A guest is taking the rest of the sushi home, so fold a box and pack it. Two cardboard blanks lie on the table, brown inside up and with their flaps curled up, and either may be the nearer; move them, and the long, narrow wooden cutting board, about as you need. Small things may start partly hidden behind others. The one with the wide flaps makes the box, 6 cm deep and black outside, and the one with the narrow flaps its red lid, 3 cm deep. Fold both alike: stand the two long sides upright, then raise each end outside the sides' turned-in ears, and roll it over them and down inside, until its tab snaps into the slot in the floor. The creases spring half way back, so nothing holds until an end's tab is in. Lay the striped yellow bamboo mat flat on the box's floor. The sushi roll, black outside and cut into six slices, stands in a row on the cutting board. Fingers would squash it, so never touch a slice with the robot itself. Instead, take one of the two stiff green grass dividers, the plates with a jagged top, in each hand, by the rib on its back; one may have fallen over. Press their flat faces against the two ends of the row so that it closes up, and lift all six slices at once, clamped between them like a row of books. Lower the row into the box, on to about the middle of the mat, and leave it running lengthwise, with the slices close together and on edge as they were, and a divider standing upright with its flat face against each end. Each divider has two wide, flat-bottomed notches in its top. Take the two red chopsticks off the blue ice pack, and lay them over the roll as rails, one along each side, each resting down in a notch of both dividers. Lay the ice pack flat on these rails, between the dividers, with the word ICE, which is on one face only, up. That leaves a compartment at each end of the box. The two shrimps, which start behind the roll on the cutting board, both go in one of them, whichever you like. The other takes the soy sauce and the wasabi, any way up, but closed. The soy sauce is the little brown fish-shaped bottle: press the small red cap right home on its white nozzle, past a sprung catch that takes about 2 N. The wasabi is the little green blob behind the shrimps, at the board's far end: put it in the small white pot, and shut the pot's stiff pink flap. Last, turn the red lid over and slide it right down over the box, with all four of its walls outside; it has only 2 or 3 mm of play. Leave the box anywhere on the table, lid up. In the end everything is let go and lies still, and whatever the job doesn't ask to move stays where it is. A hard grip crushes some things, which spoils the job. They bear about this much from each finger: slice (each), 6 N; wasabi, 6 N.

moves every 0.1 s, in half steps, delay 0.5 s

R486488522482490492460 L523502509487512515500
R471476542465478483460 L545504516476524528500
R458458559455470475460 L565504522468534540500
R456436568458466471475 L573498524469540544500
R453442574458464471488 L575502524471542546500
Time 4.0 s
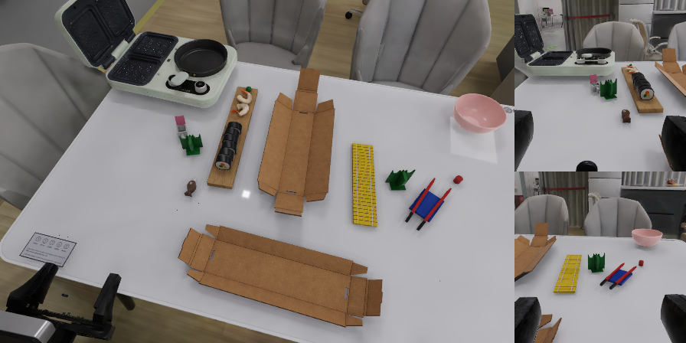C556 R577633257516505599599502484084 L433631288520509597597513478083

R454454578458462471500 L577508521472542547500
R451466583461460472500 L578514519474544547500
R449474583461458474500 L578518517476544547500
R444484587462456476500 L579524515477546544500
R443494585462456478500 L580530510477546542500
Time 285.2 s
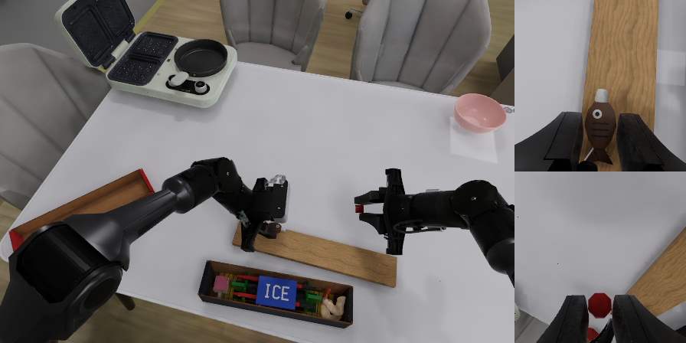C556 R548648320449578536491537407015 L509665320548587491474505404020

R434548472473496518500 L507494484493500495500
R458532469479494515500 L504496491
R469524470481494515500 L501498494
R472518469483494514500 L499498494
R472518469483494514500
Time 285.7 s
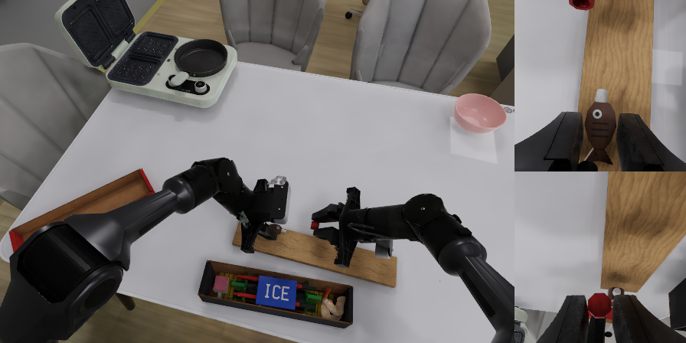C556 R526655316435571525473509404015 L510665319548587489473503404020

R472520467482494512500
R472520467482492512500
R476518468484492512500
R481512471486492509500
R487506480491496506500
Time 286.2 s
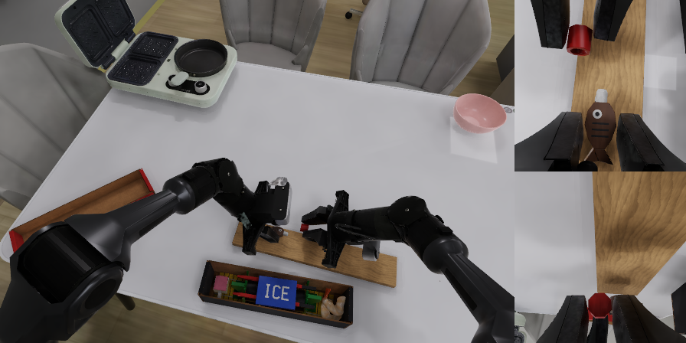C556 R523658316434571525471506404015 L510664317550586487473501404020

R493500489
R497500495
hold
hold
hold
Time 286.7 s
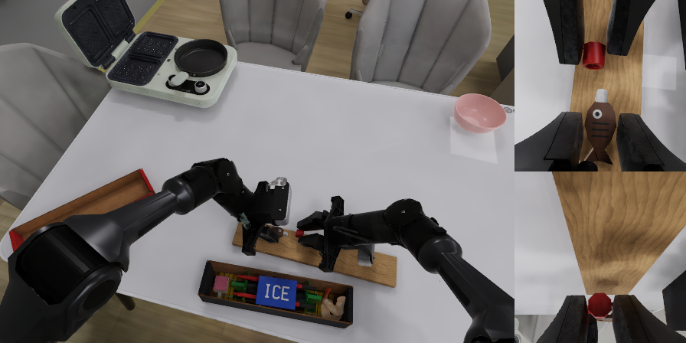C556 R520660314430569519473499404015 L510664317550586487473501404020

hold
R494498501 L506500501
R488498503 L512500499
R484498504 L518500498
R489498507 L515500501
R492498510 L513500503
R494498512 L512502506
R492498512 L513502505
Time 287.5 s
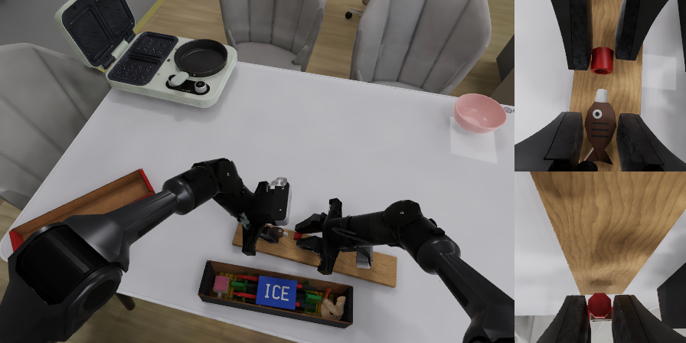C556 R519660312429568517473497404015 L511664317550586487473501404020

R489498513 L515500505
R491498512 L512500506
R494500512 L508500506
R494498510 L510500506
R496498509 L510498506
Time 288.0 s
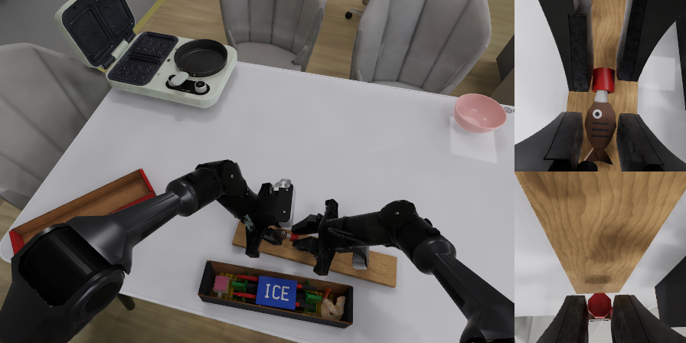C556 R517660312429568516474495404015 L512664316550586486473500404020

R496498509 L510498506
R494498508 L507498505
R493498506 L507498503
R495498505 L504500501
R497498503
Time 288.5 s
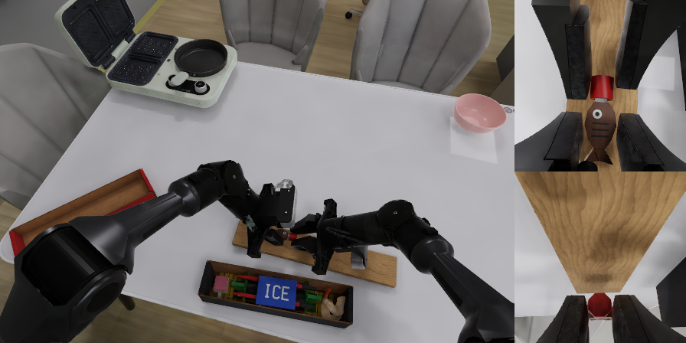C556 R517660312429568517473495404015 L513664316549586486473500404020

R497498503 L504498499
R497498503 L504498499
R497498503
R498498500
hold
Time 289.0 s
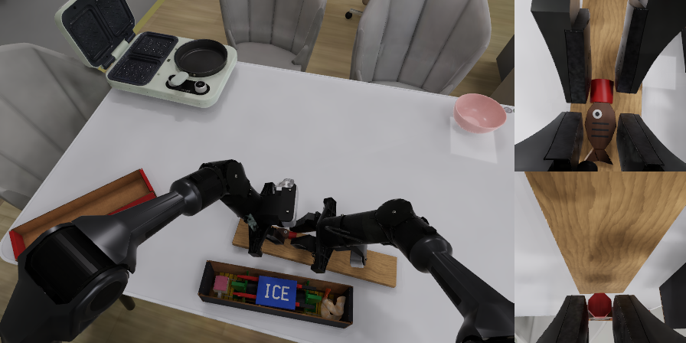C556 R517660313429568517473496404015 L513664316549586487473501404020

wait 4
R498498500500498500515 L502498498
R500498500500498500515 L500498498
R502498500500500500509
R506498499 L493502504
R543470490 L491504504
R578442482502500500500 L491502504
R601412483519502502500 L467466508498482490500
R612402489533504501500 L442432513497466478500
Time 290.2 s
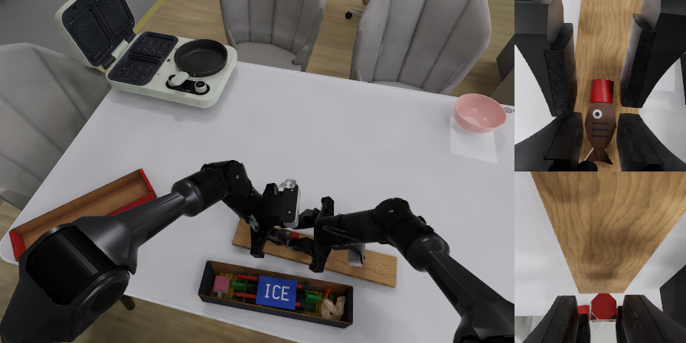C556 R516660313429569517474497404029 L514664316550586486472501404020

R611406491547504498500 L421432506496446482500
R605406492553504498500 L413448504498434492500
R604406489558506495500 L413480489497428505500
R604406487560508492500 L415500480494426512500
R602408479562510486500 L419510477493426516500
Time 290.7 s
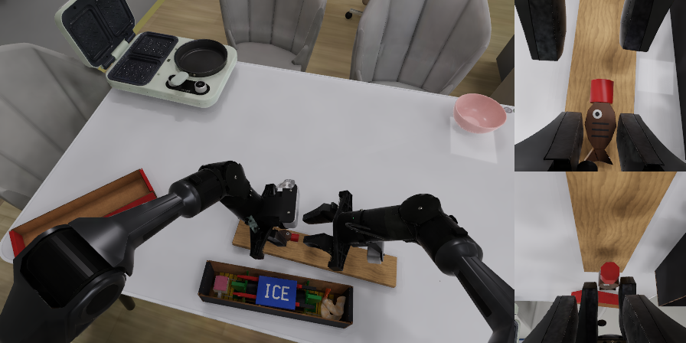C556 R525649312428566522474503404029 L513661314553584487476500403020

R600408473564512483500 L425512476494428518500
R595412468563514477500 L435514474493428516500
R592414465562516476500 L441514475493430514500
R585422460559518472500 L451516474493430514500
R579430459556518469500 L461518474493432514500
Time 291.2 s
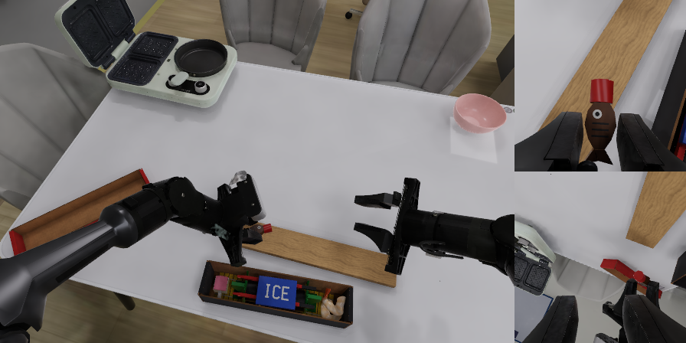C556 R544628310430553548472542413029 L499651311556582510521498402020

R568444464547518471500 L471518472493432514500
R560456468541518472500 L474520469491432514500
R552470476530516481500 L476522468491436514500
R547480481525514484500 L479520472493440514500
R539492491515512493500 L482516484497452513500
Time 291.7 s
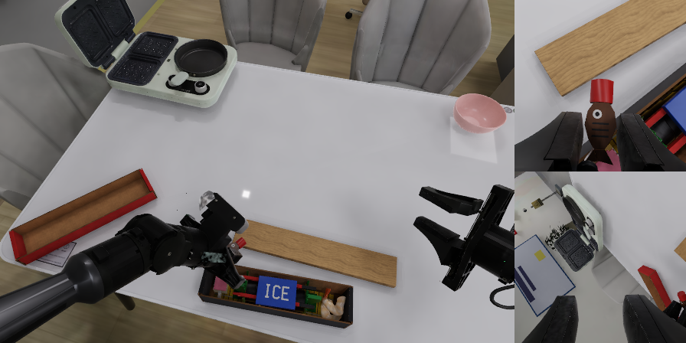C556 R560609303443536574478580444029 L488651301538589525564494424020

R534502496509510496500 L486514491499460515500
R530510504502508502500 L488512503503472514500
R526516506499508504500 L488514509505482513500
R525518509497506507500 L488532517506492515500
R525518511497506507500 L489546523504500516500
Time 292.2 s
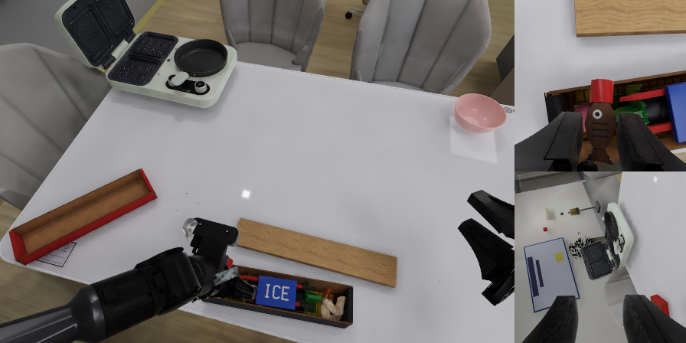C556 R568598296455523586492595471029 L485652290519594529592493462020

R527520510495506507500 L489550525504504516500
R527520510495506507500 L489548525503506514500
R523520511495506507500 L489540523505506513500
R514516507497504505500 L487532524505504513500
R507508505 L486526522505504513500
